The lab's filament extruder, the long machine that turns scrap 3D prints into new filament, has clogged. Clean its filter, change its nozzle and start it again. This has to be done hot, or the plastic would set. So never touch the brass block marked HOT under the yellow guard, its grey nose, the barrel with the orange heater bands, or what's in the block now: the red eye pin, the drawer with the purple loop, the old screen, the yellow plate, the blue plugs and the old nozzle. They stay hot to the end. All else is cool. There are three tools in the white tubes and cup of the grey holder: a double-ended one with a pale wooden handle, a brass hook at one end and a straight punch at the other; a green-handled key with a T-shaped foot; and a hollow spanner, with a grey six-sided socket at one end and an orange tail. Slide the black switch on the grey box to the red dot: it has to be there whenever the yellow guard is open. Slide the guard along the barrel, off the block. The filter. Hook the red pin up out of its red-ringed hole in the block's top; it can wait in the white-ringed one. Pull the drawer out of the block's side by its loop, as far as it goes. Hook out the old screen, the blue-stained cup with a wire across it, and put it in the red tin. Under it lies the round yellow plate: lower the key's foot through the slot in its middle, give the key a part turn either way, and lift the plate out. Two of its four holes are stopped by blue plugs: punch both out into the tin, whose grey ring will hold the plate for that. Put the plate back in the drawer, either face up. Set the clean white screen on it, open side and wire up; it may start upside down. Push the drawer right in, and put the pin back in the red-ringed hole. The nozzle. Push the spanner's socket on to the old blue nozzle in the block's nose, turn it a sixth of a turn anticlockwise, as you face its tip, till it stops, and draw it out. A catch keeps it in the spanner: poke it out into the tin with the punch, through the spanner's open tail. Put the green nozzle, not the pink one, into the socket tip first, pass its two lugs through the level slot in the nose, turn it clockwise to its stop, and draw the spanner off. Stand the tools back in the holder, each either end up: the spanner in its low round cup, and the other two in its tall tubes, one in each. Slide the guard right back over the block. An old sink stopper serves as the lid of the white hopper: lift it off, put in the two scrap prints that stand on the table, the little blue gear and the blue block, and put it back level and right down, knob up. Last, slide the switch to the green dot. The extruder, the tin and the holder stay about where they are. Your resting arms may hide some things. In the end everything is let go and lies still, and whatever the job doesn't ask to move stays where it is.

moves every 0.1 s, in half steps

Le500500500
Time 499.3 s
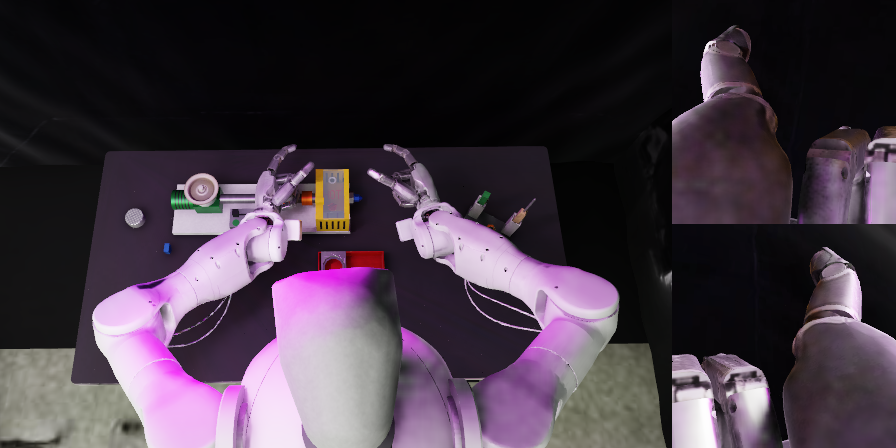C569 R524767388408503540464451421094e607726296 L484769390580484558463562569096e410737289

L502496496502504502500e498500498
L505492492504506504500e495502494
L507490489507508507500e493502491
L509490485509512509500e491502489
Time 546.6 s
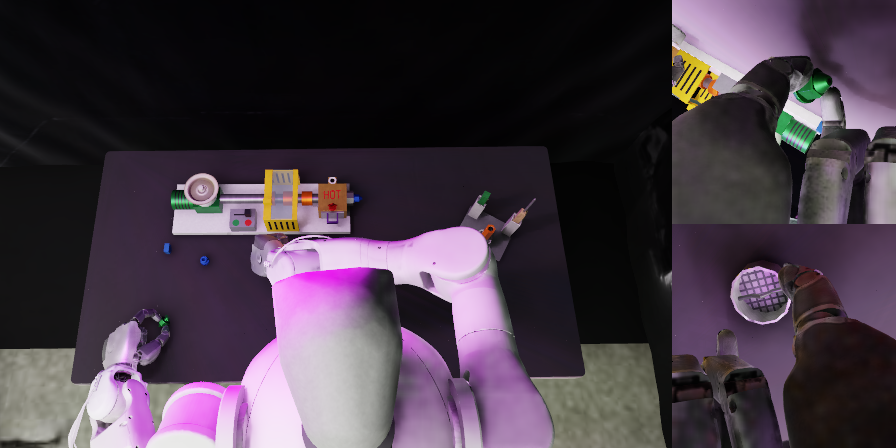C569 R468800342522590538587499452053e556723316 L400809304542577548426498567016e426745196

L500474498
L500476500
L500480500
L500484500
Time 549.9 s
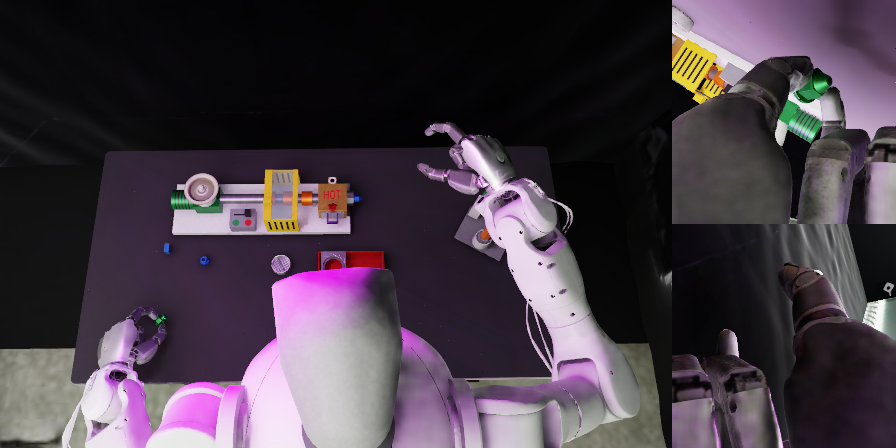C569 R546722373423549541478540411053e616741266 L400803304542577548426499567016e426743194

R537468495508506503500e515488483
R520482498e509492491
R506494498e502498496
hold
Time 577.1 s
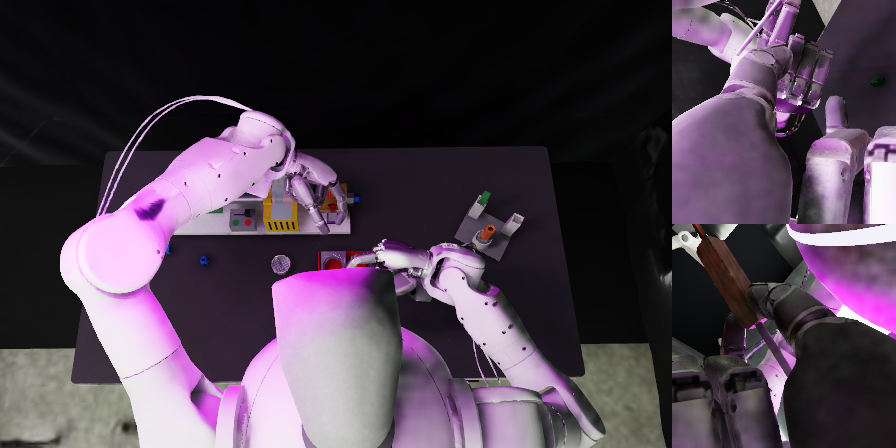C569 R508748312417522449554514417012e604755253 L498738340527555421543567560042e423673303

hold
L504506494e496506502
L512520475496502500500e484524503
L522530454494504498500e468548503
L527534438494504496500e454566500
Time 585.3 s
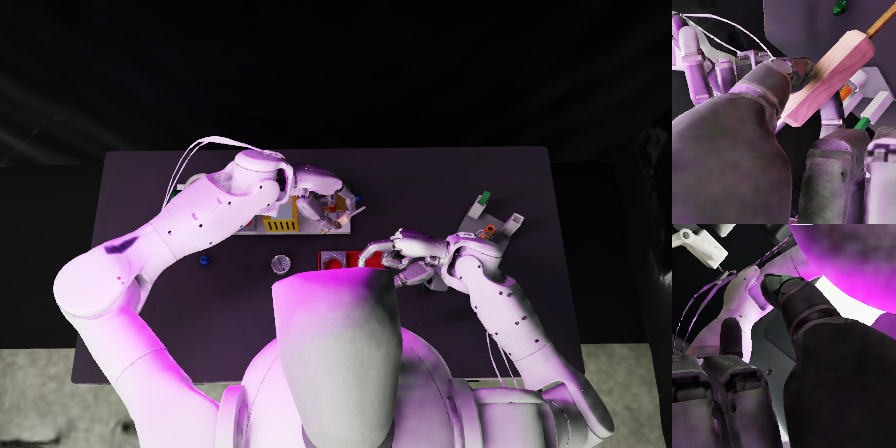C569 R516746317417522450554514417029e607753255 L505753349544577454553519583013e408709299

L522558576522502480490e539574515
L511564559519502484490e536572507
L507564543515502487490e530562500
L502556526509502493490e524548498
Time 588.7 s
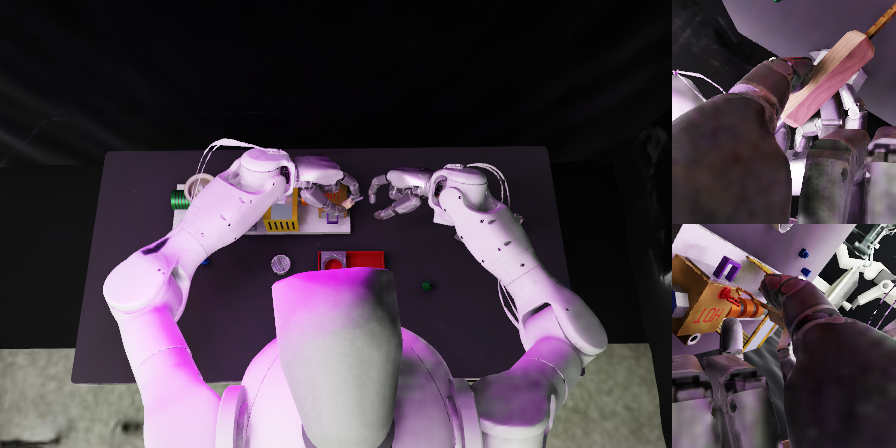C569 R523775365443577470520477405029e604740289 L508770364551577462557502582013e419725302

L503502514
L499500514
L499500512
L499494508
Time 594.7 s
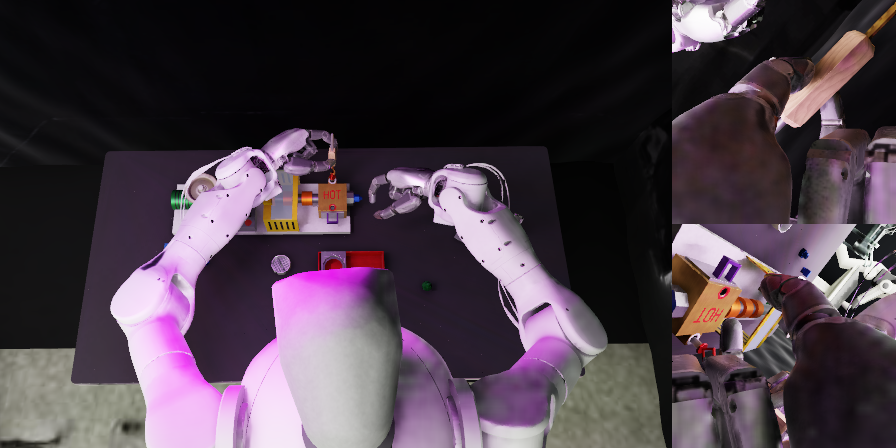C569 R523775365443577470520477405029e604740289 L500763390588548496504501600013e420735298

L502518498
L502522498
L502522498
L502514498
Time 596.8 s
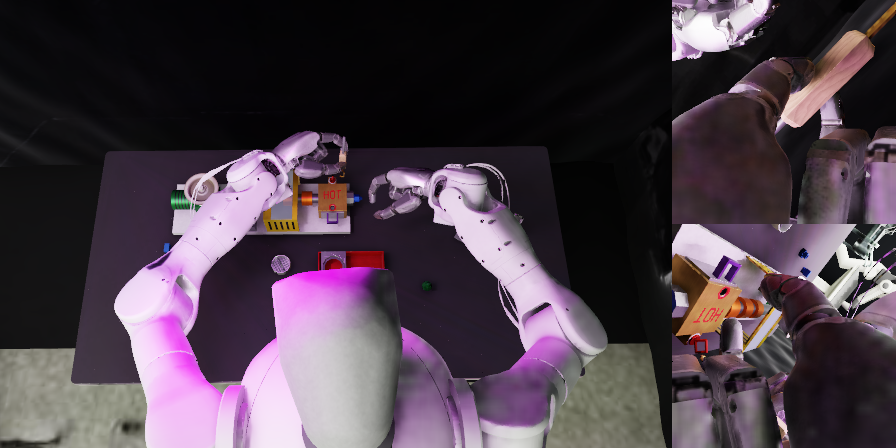C569 R523775365443577470520477405029e604740289 L506763388587549497504500600013e420735298

L498508478507490509490e467492485
L495514463507488509490e456486478
L492518449505486506490e448482474
L489522437502484506490e446482468
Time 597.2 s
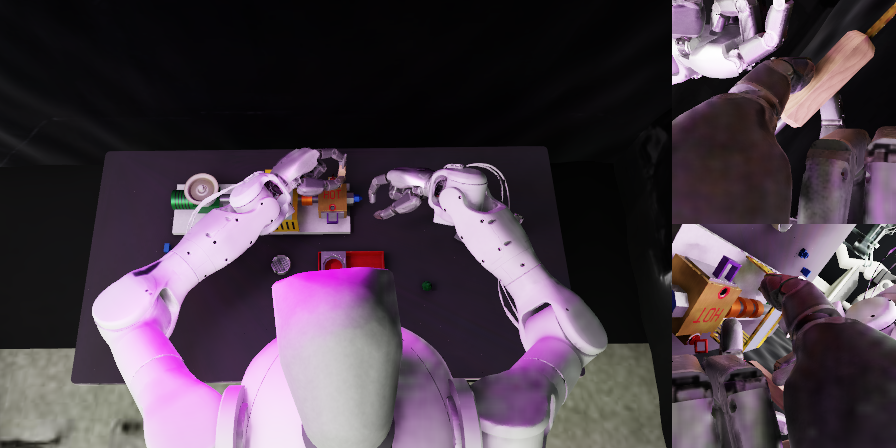C569 R523775365443577470520477405029e604740289 L505766380584554507495496600013e411732293

L486522431498484504490e451482466
L485520433496484500490e456482468
L486516445494486498490e466484475
L489510465496492500490e479490484
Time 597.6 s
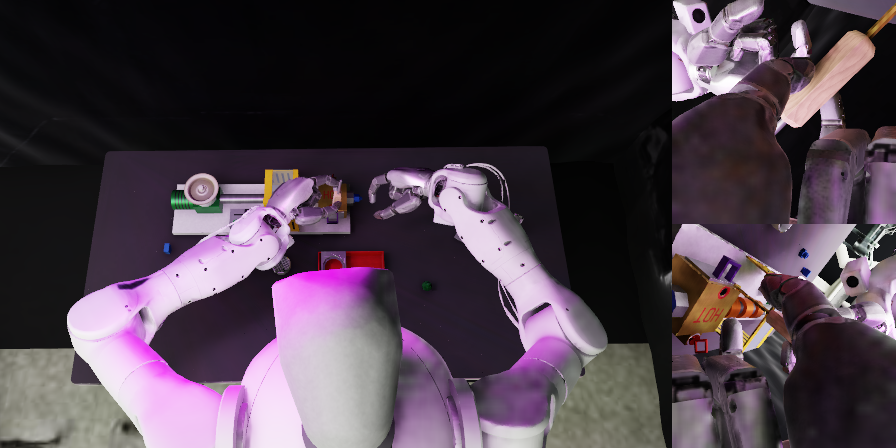C569 R523775365443577470520477405029e604740289 L503770367583554514484499599013e403729288

L495504488e493496493
hold
hold
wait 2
L502508502498500500490
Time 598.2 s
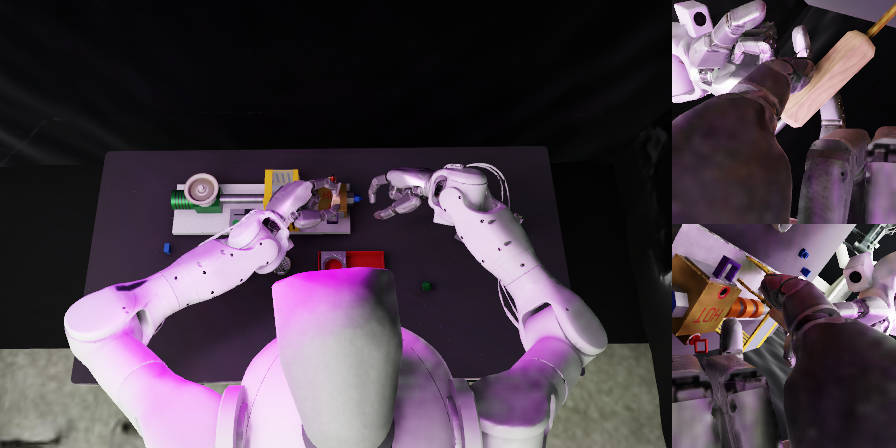C569 R523775365443577470520477405029e604740289 L502770366583554514483499599013e403729287

L502516504
L502524502
L502526500
L503522492
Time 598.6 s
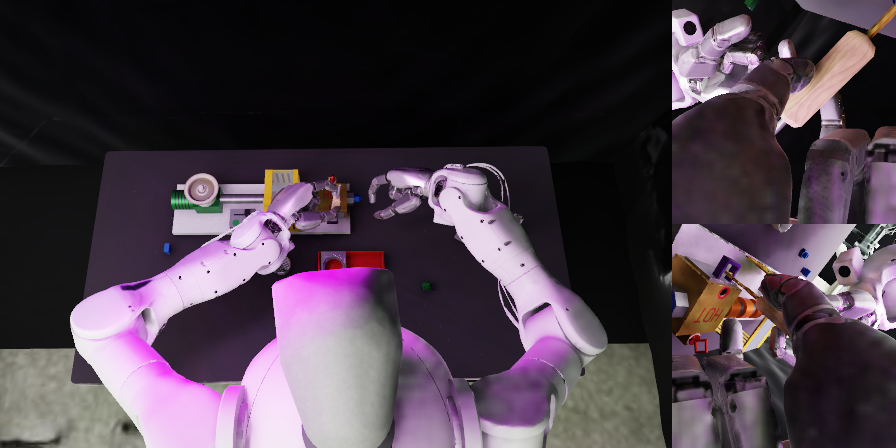C569 R523775365443577470520477405029e604740289 L503775367583554514483500599013e404730287

L501516486
L500508478
L500502474
L500502472
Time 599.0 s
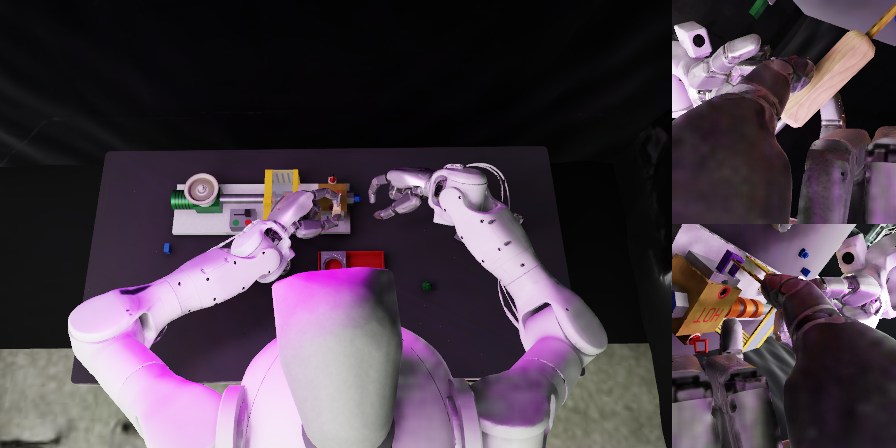C569 R523775365443577470520477405029e604740289 L503776362583554514484500599013e402731286

L500502472
L500502472
L498500472
L498500472
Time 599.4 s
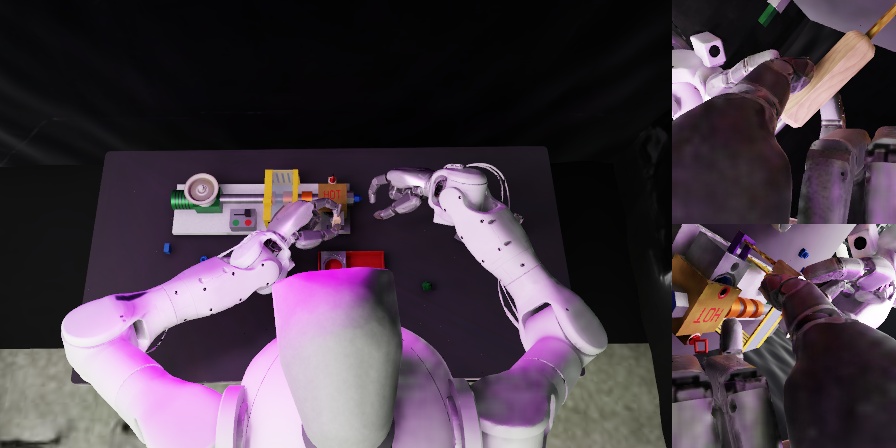C569 R523775365443577470520477405029e604740289 L503776356583554514484500599013e400730283

L500502474
L500502472
L500502472
L499502484
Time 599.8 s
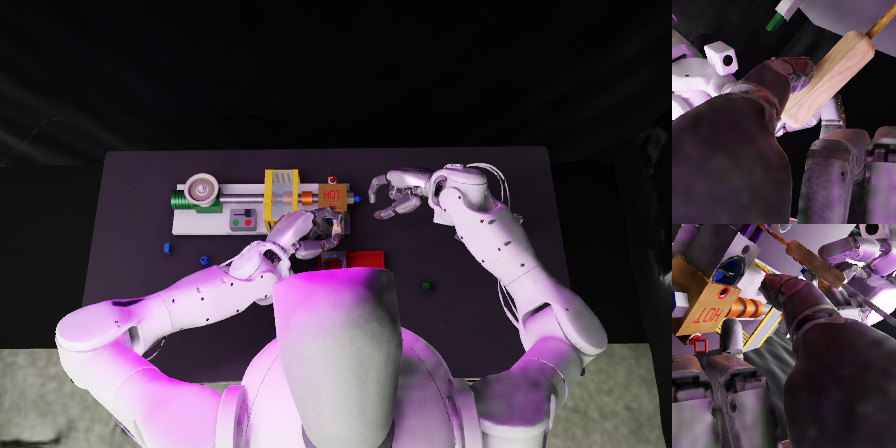C569 R523775365443577470520477405029e604740289 L503776351583554514484500599013e398730281

L499500486
L500500480
L499502486
L499502490
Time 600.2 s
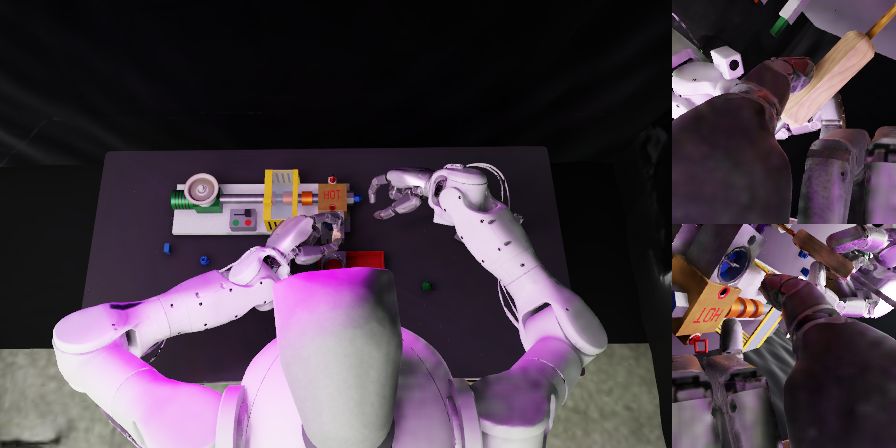C569 R523775365443577470520477405029e604740289 L503776348583554514484500599013e397730280

L501500488
L501500488
L501502492
L500502496
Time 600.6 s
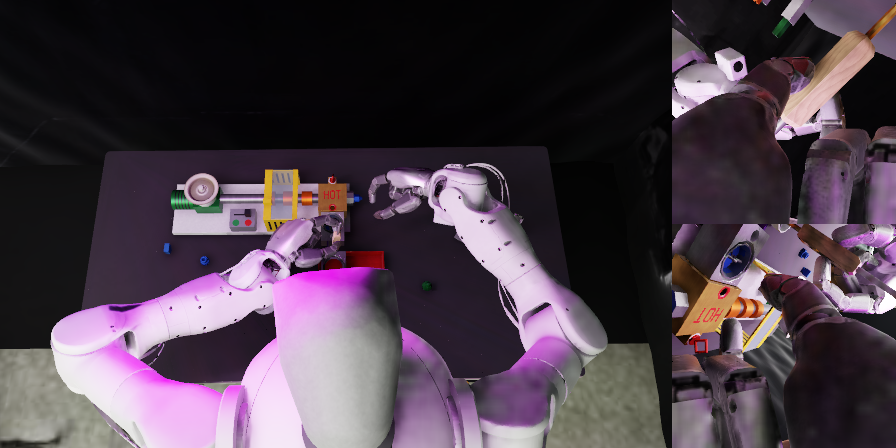C569 R523775365443577470520477405029e604740289 L503776347583554514483499599013e397730279

L500502496
L500502504
L499502510
L501500510
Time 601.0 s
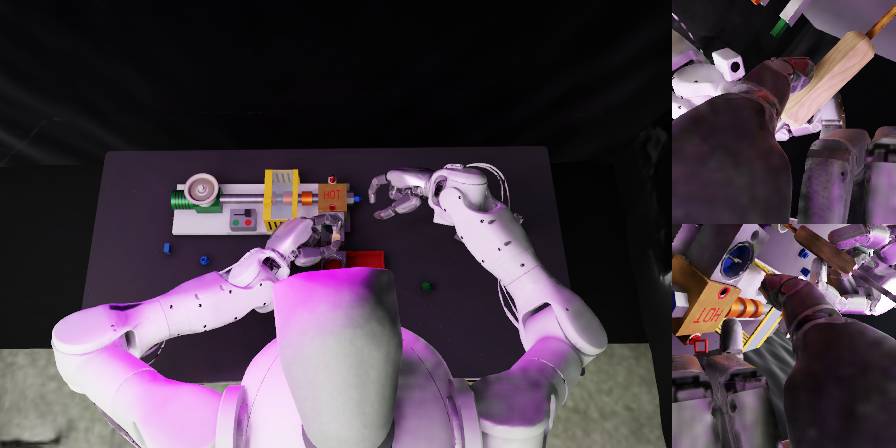C569 R523775365443577470520477405029e604740289 L503777348583554514484500599013e397729280

L501490508
L501482508
L500478506
L498476502
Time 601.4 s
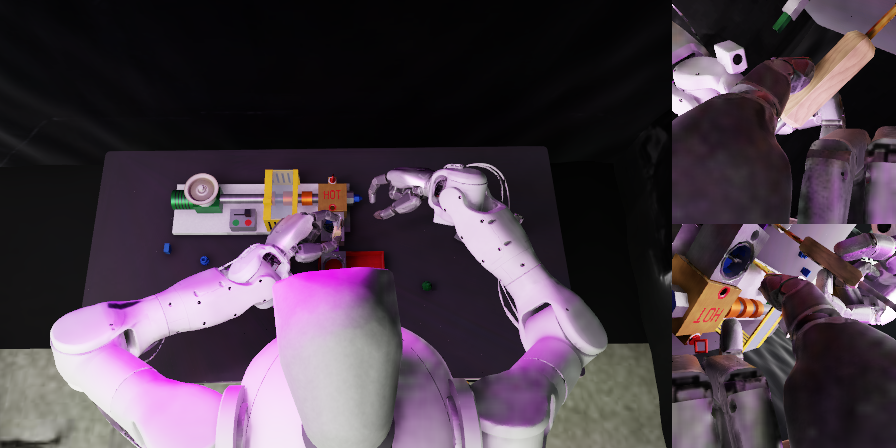C569 R523775365443577470520477405029e604740289 L503773349583554514484500599013e397729280

L498478500
L500482500
L500490502
hold
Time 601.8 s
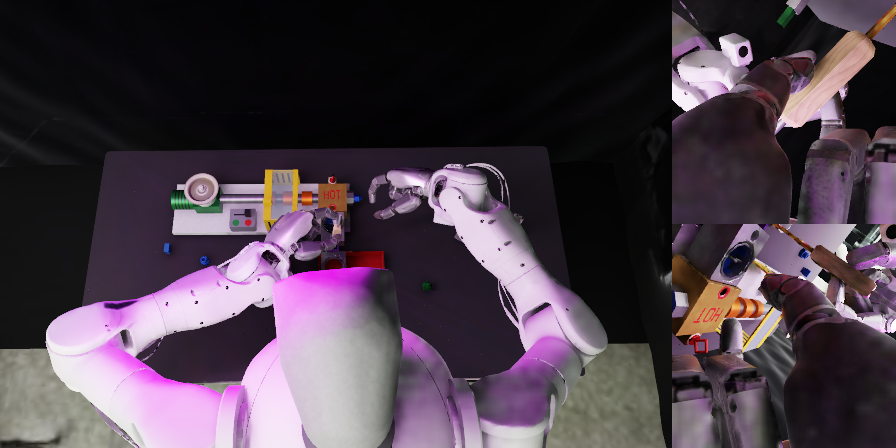C569 R523775365443577470520477405029e604740289 L503770349583554514484500599013e396727280

hold
hold
L502500502500502500490e502502500
L507498509504508502490e505504506
L517496515509518507490e513508513
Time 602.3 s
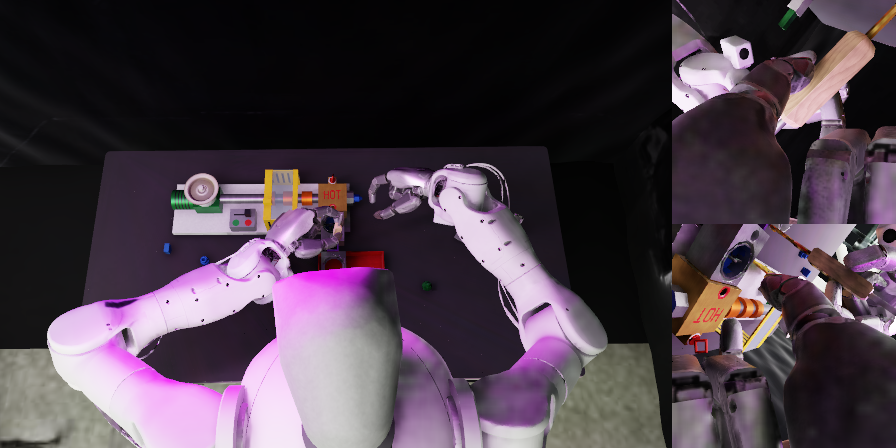C569 R523775365443577470520477405029e604740289 L504770350582555511488498599013e397728281

L524496522511526511490e518512520
L526498524511532513490e524516522
L522500526511534513490e530516525
L518502526509536515490e532518527
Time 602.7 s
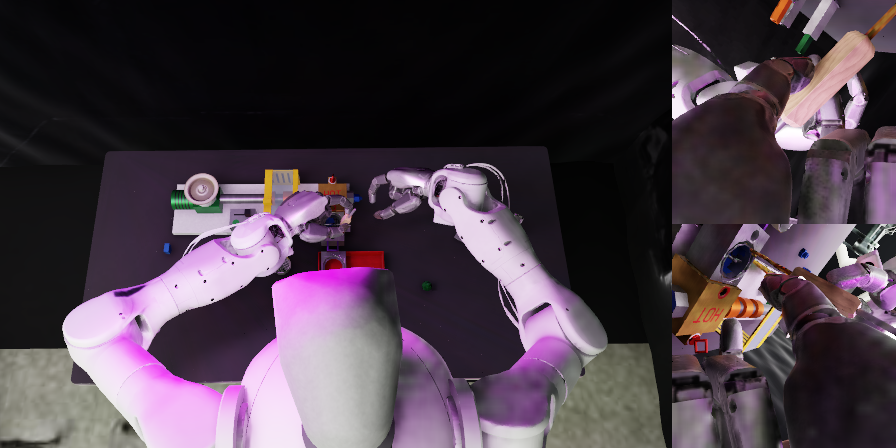C569 R523775365443577470520477405029e604740289 L508770355577563497513489599013e403731286

L512504525503536516490e536518527
L504504520497534514490e538518527
L499504516491532511490e538518525
L493504509487528511490e538516523
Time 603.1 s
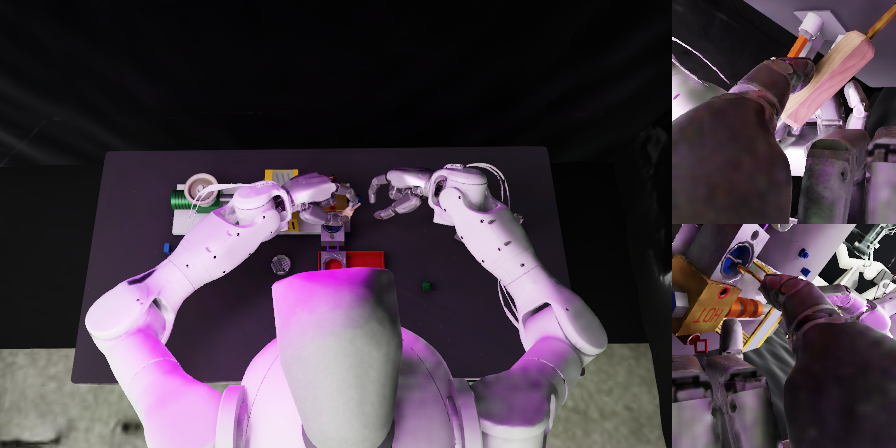C569 R523775365443577470520477405029e604740289 L509771359567570476538496593013e410735291

L492502505483524509490e537514519
L490500501482520505490e533512517
L490498497484516501490e527510512
L492498495486510501490e519508508
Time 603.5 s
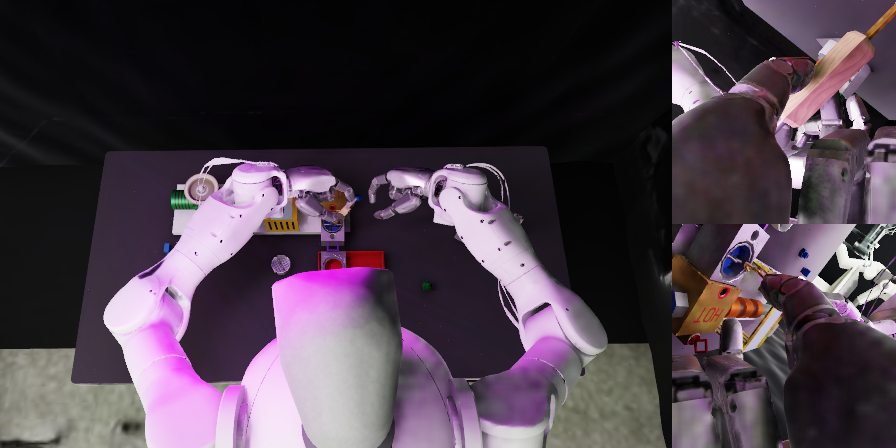C569 R523775365443577470520477405029e604740289 L506771359560568459550508586013e417737294

L496498496490506501490e512504505
Le506502502
hold
hold
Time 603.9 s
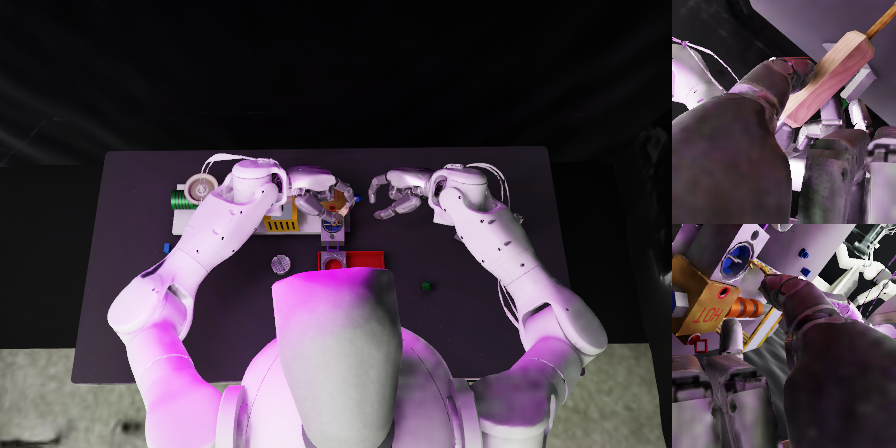C569 R523775365443577470520477405029e604740289 L506771359559567456551511585013e418737295

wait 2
L502508500500498500490
L504516498502496502490
L504522498
L500524500
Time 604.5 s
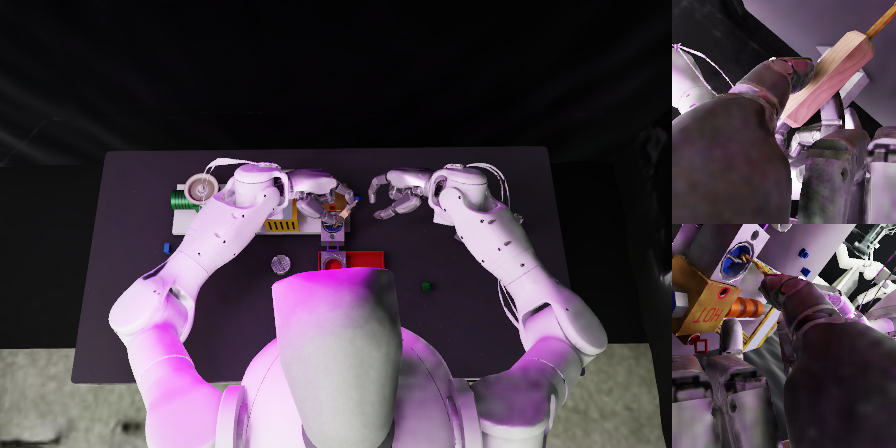C569 R523775365443577470520477405029e604740289 L506774359559568457550510586013e418738294

L500522500
L500520502
L499512508
L499504514
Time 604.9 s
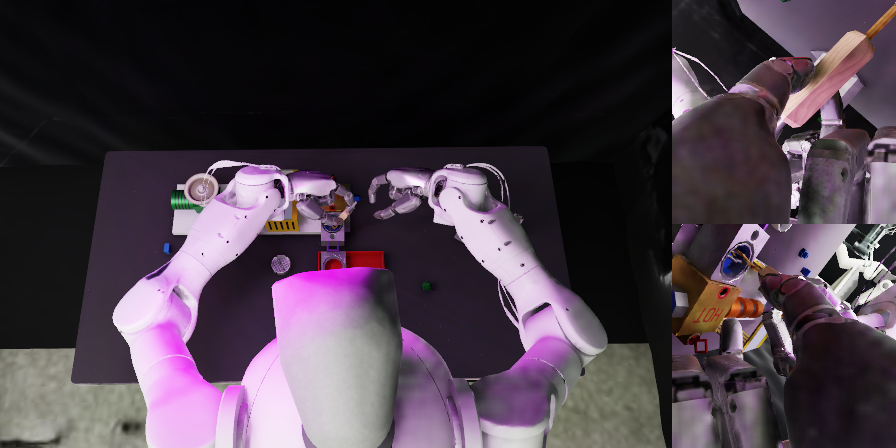C569 R523775365443577470520477405029e604740289 L506778360559568457550511586013e419739295

L501494510
L502488504
L500484502
L498482502
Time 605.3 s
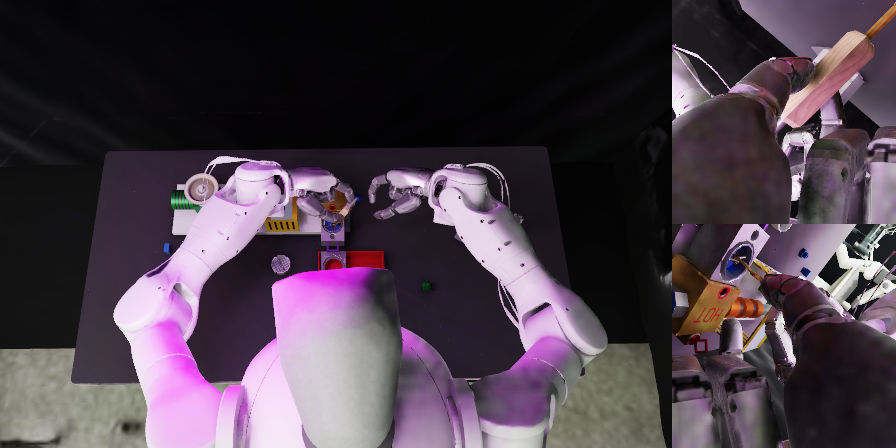C569 R523775365443577470520477405029e604740289 L506775361559568457550510586013e420738295

L498480502498498498490
L496478502498496494490
L496478502500494494490
L496478502500494494490
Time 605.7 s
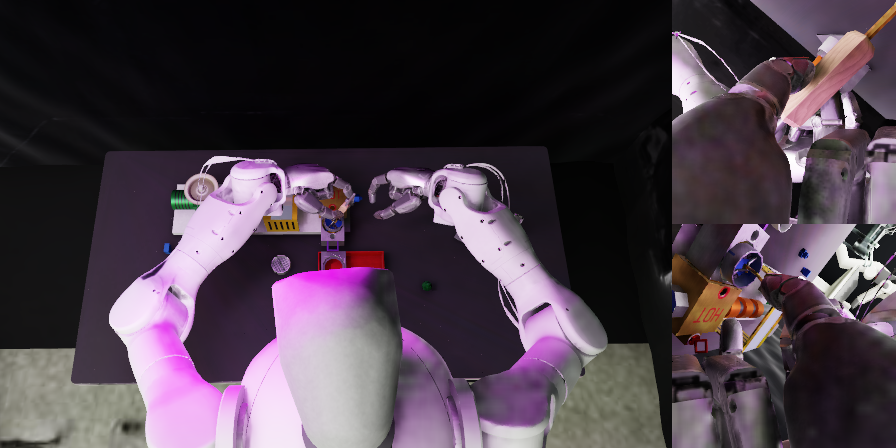C569 R523775365443577470520477405029e604740289 L506771361563566459548509587013e418738294

L496480500498494494490
L496484502498494496490
L498492502
hold
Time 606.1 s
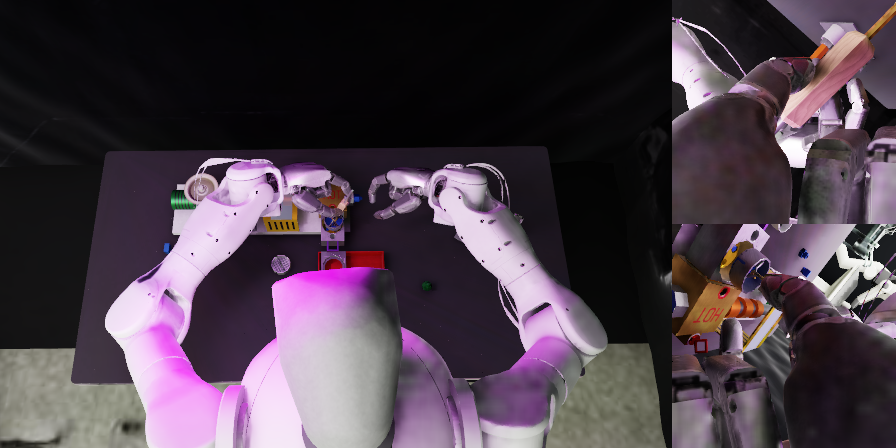C569 R523775365443577470520477405029e604740289 L505768361566564460545509589013e416739293

hold
hold
L504482496500494494490e491500493
L515452489499484484490e476500480
L515448487495484484490e474498480
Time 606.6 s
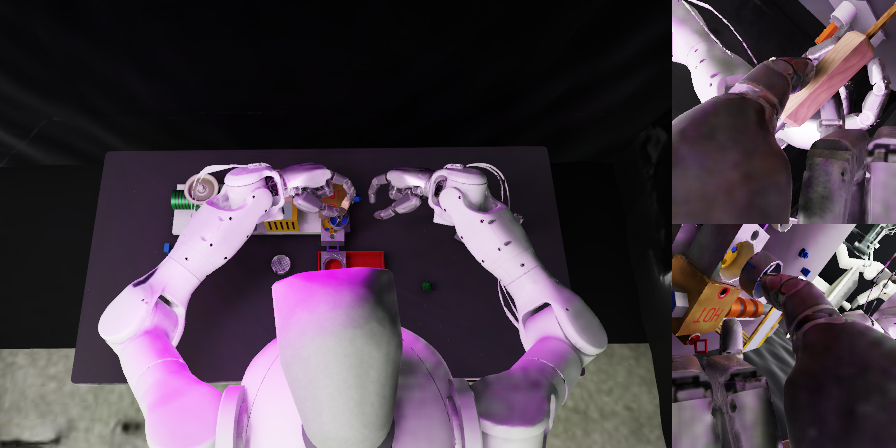C569 R523775365443577470520477405029e604740289 L507762360573559465539506592013e414739291

L505476492496492494490e487498491
L500496500
hold
hold
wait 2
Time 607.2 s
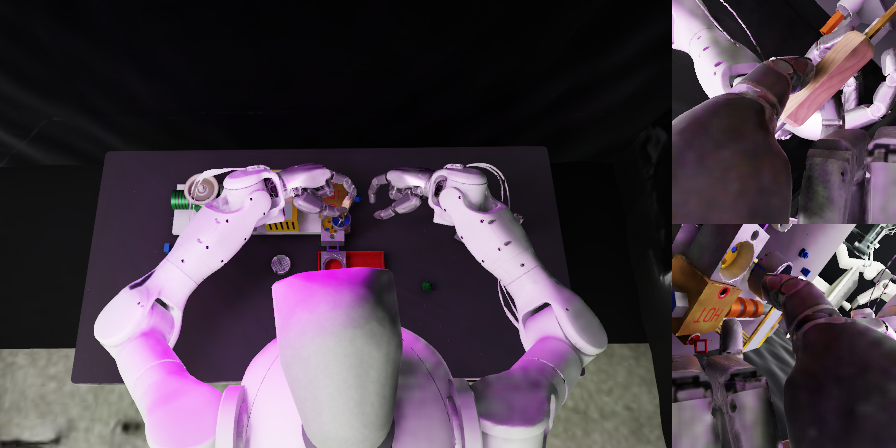C569 R523775365443577470520477405029e604740289 L508760359574557466538507592013e413739289

L524524472502504502490e505512492
L578572402505512506490e512538477
L615592345508518505490e519556461
L593562365506516500490e517544467
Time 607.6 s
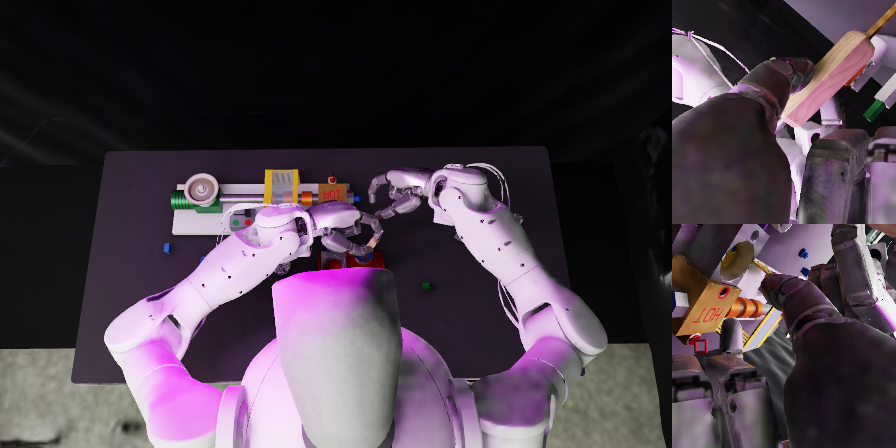C569 R523775365443577470520477405029e604740289 L524773338569561462545504589013e415745285

L539522439502506498490e507518485
L507504489
hold
hold
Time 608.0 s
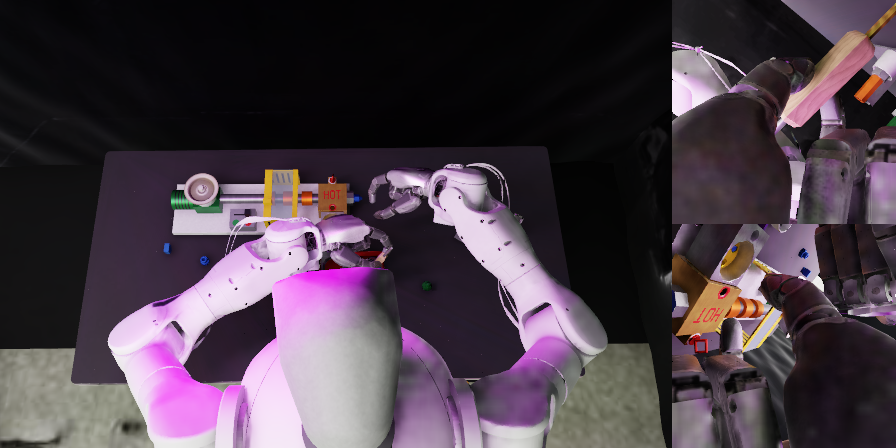C569 R523775365443577470520477405029e604740289 L527775334569561462546503588013e415748283

hold
hold
hold
hold
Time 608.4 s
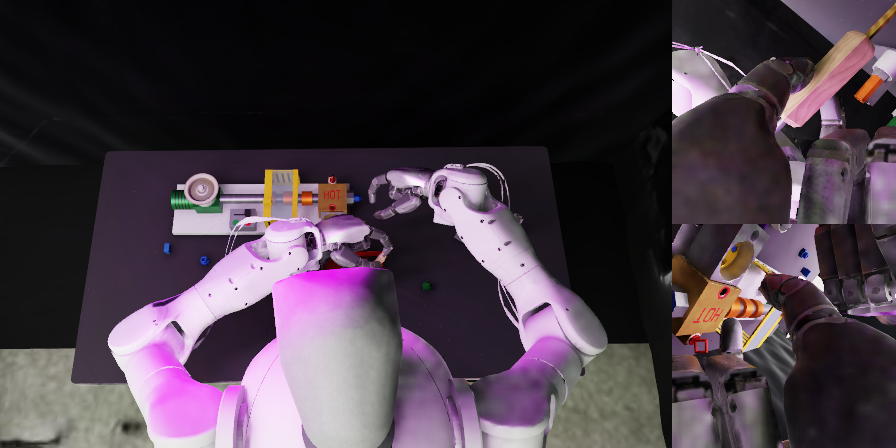C569 R523775365443577470520477405029e604740289 L527775334569561462546503588013e415748283

hold
hold
hold
L500506500498502500490
L500512500496504502490
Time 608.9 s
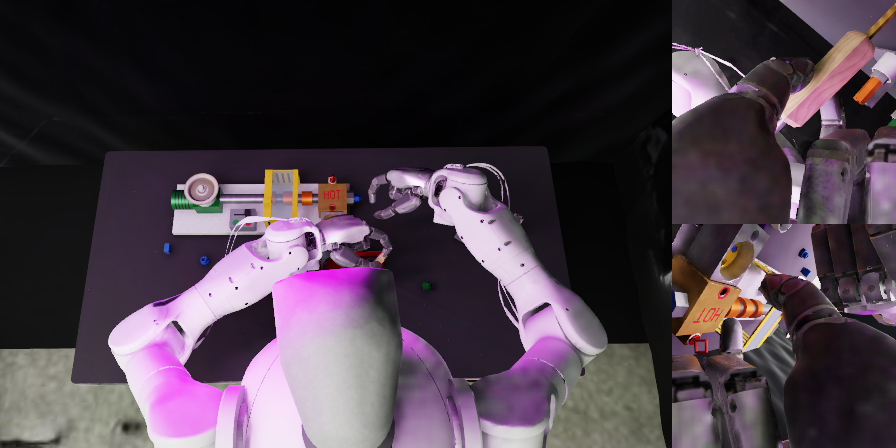C569 R523775365443577470520477405030e604740289 L527776334569561460547504588013e416748284

L500514500
L500516500
L500518498
L502518498
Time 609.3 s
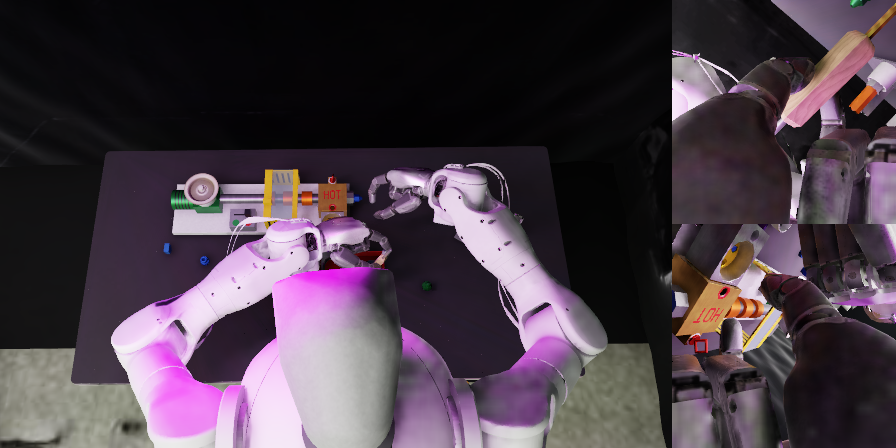C569 R523775365443577470520477405030e604740289 L527779334568561459548505588013e416748284

L502516500
L500516500
L500518500
L500518500
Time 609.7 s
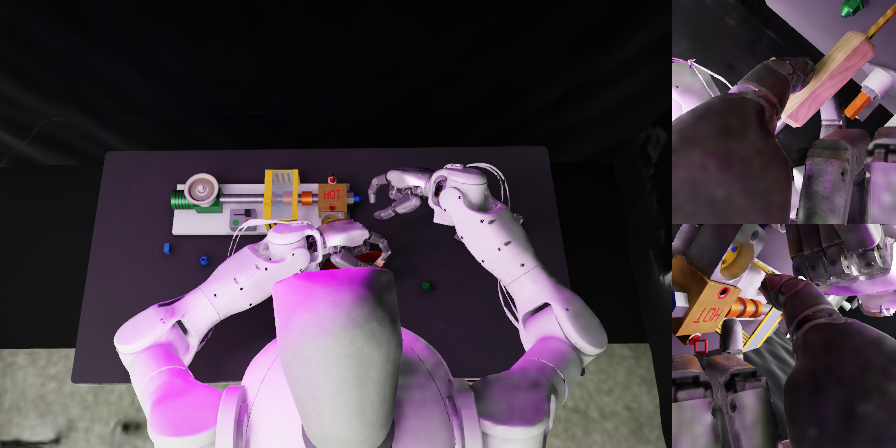C569 R523775365443577470520477405030e604740289 L527783334568561459548505588013e417749283

L500516500
L500518500
L506512495
L513506491
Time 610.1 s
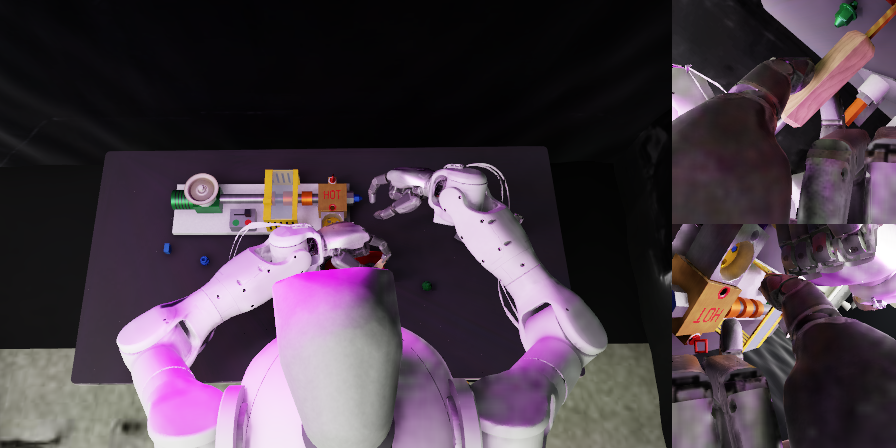C569 R523775365443577470520477405030e604740289 L527786333568561459548505588013e418750283

L511496491
L509486493
L504478498
L500474500
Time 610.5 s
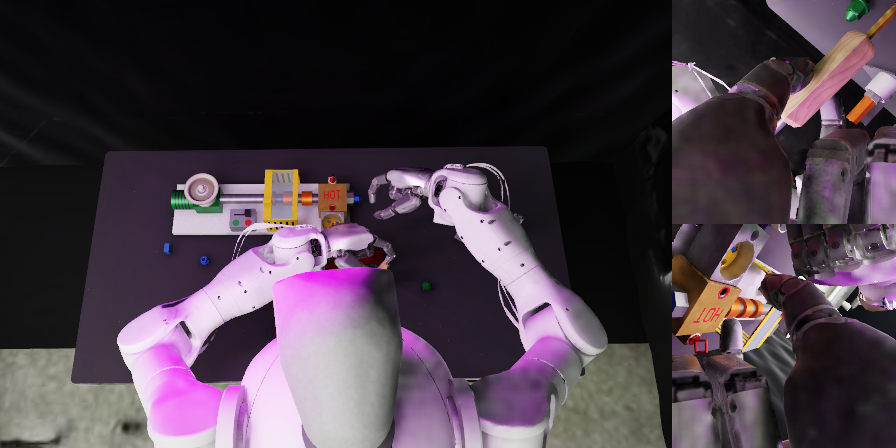C569 R523775365443577470520477405030e604740289 L529783332568561459548505588013e418750283

L498474500
L500474500
L500476502
L500478500
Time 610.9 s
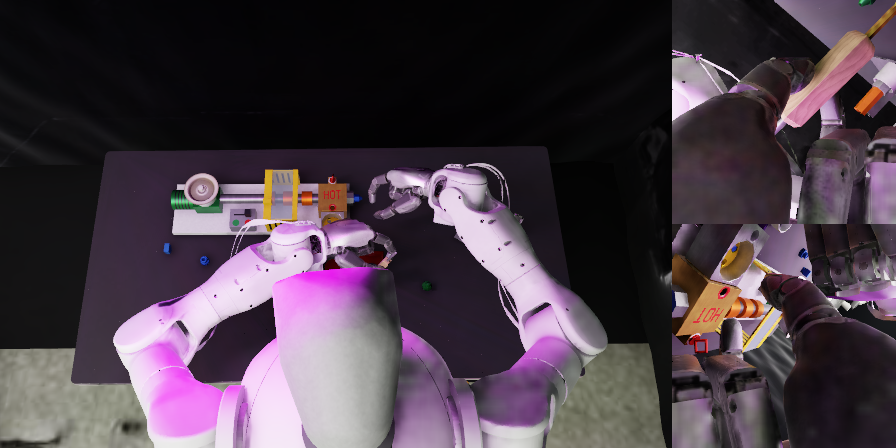C569 R523775365443577470520477405030e604740289 L529778332568561459548505588013e417749284

L500488500
hold
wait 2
Le498500500
L498498498498500498490e498500498
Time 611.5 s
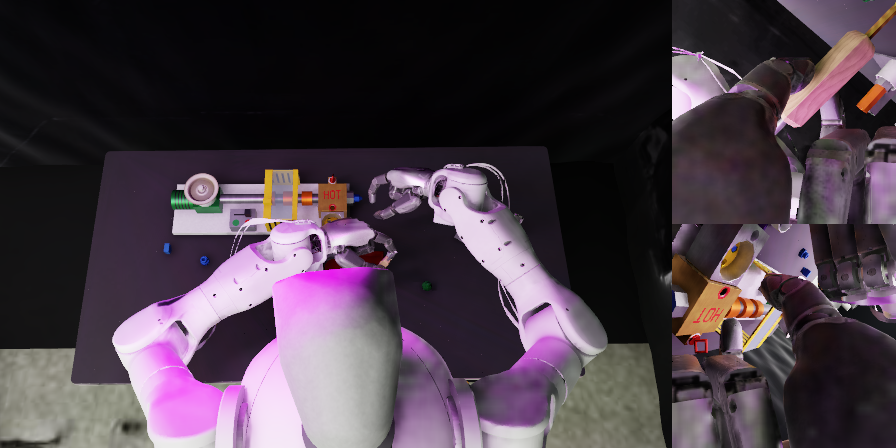C569 R523775365443577470520477405030e604740289 L529777332568560459548505588013e417748284

L496496496492498495490e496498498
L496494494488498495490e494498498
L495492492484498495490e494498498
L493488491482498495490e492498497
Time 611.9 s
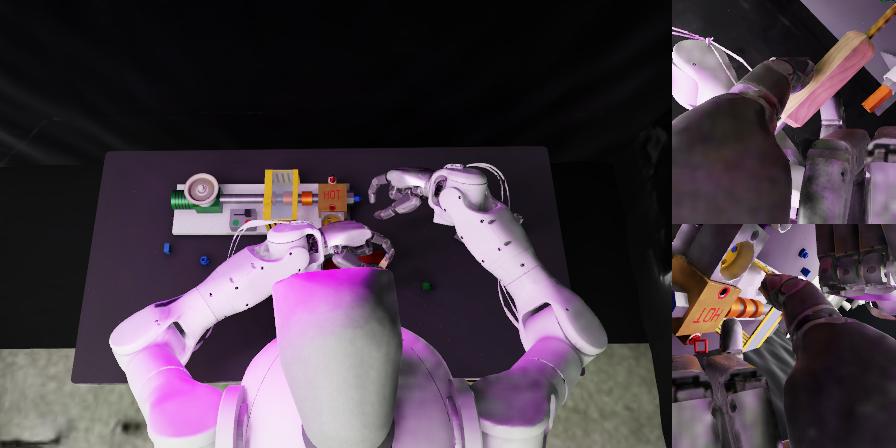C569 R523775365443577470520477405030e604740289 L528775330571553455547511587013e415748283

L491488489479498492490e492496495
L491484489475498490490e490496495
L489482489473498490490e488496495
L489480489471498488490e489494493
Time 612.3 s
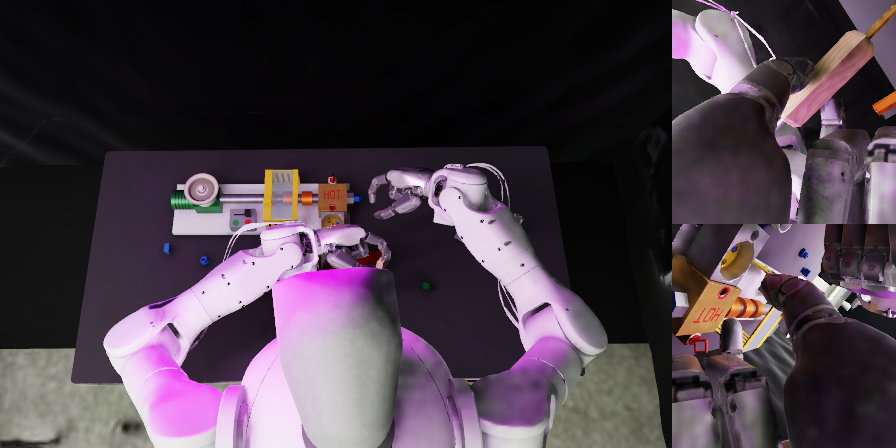C569 R523775365443577470520477405030e604740289 L526771328576538447547525585013e413747282

L487478489469498487490e487494493
L485474491467496487490e485494491
L483470493463496485490e483494491
L480468494463496483490e483492491
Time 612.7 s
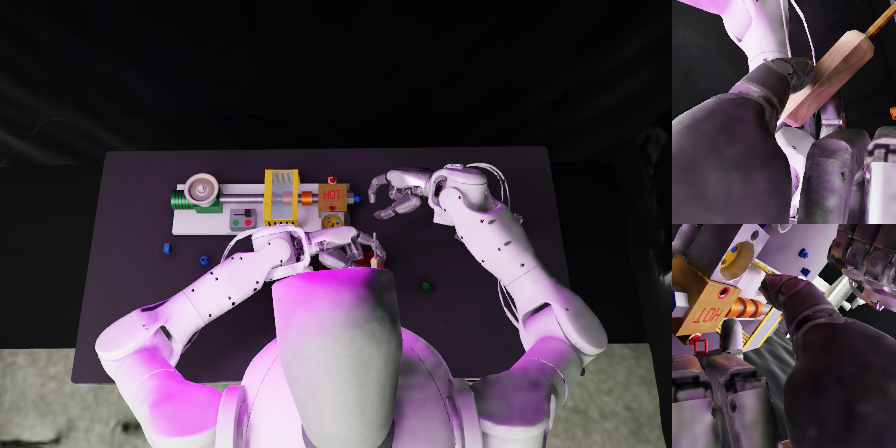C569 R523775365443577470520477405030e604740289 L523764326580514442549541577013e410746280

L478466496461496481490e483492491
L476462500461496481490e483492491
L474460504461496481490e483492491
L471458508460496479490e483490489
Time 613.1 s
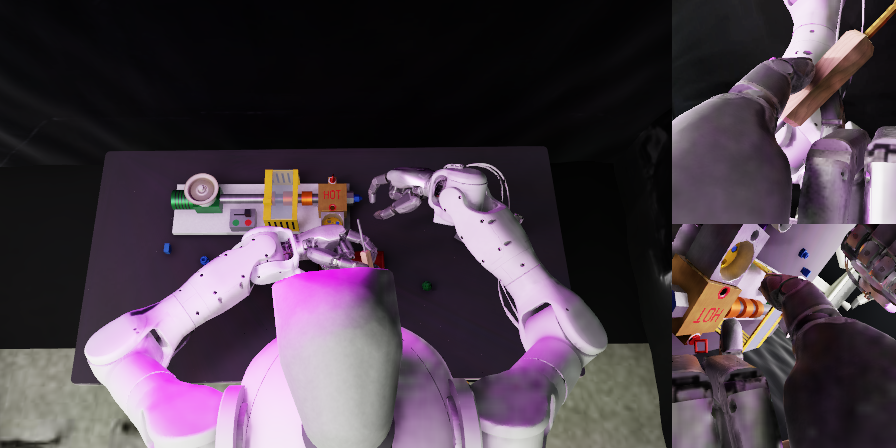C569 R523775365443577470520477405030e604740289 L518755327582484445554554565013e407744278

L469456512460496477490e483490489
L465456515460496475490e483490489
L460456519460496475490e483490489
L458458523460496475490e483490489
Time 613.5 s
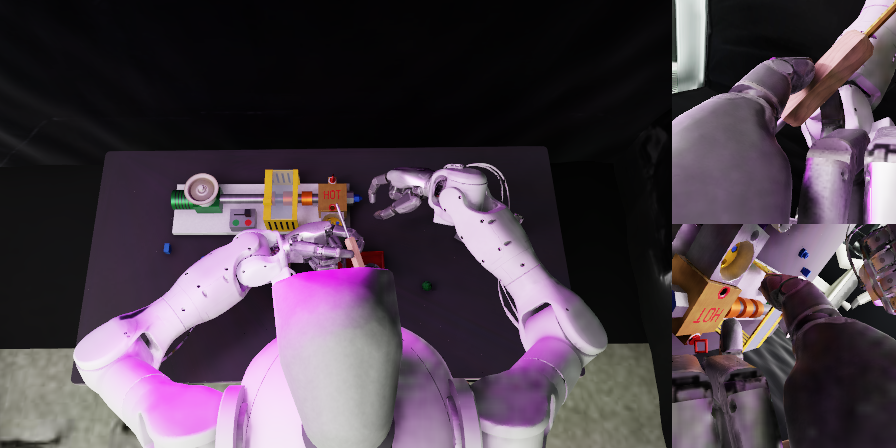C569 R523775365443577470520477405030e604740289 L510745330577453457563560548013e403742276

L456458527462494473490e483488489
L454460528462492471490e483488489
L449462532464492471490e485488487
L447466536466494471490e485490489
